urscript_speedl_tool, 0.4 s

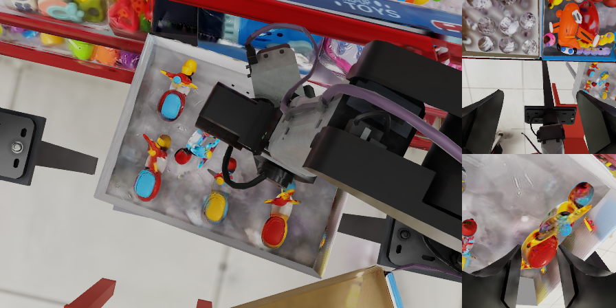R 117 850 62, 13 96 24, 96 -19 23, 43. L -286 410 351, 9 89 44, 98 -1 -19, 87. Camera 948, 4 100 7, 100 -4 0

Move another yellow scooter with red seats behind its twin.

speedl(in_tool([-0.001, 0.002, 0.001, -0.02, 0.01, 0.00]), a=5) # right
rq_move(255) # right
speedl(in_tool([0.000, 0.000, 0.000, 0.00, 0.00, 0.00]), a=5) # left
rq_move(0) # left
